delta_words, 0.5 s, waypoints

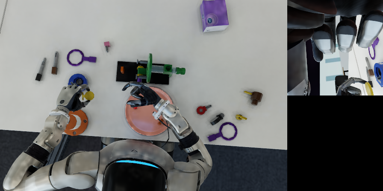R -55 729 88, -92 -25 -29, 34 -17 -93, 39, tips -14 -72 126, -14 -123 125, -1 -82 78, 13 -84 74, 29 -88 66. L -205 812 98, 70 71 10, -6 -8 100, 32, tips 20 68 134, 18 113 133, 20 80 83, 32 82 74, 44 86 63. Camera 899, 0 99 12, 100 0 0

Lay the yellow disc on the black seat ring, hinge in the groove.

R left 4 up 1 near 3 ccw 1 open 2t500500500i500500500r500500500 L left 38 down 6 away 38 tipnear 2 ccw 21 tipright 1 close 32t500500500i500500500m500500500
